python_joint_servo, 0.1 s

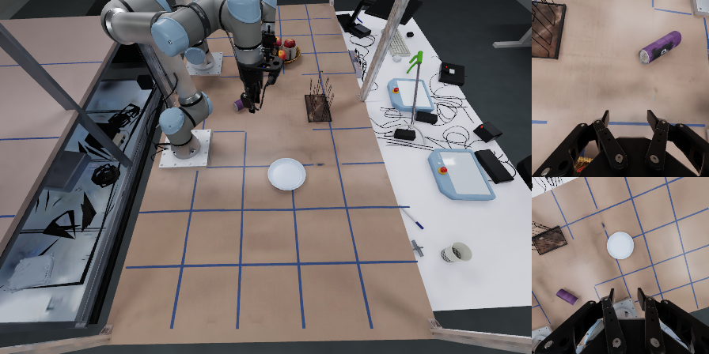R joints 52 -102 88 -77 -90 -19, 395 -516 432, 0 0 -100, -34 -94 0, 48. L joints -86 -93 -121 -63 72 92, 435 189 122, -10 -33 -94, -99 -4 12, 76. Camera 444 -1136 993, -2 51 -86, 100 -1 -3
right.servo_j([0.901, -1.772, 1.528, -1.348, -1.571, -0.325])
right.gripper.move(0.048)
left.servo_j([-1.495, -1.632, -2.106, -1.100, 1.254, 1.606])
left.gripper.move(0.076)

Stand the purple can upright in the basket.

left.servo_j([-1.632, -1.801, -1.946, -1.321, 1.169, 2.024])
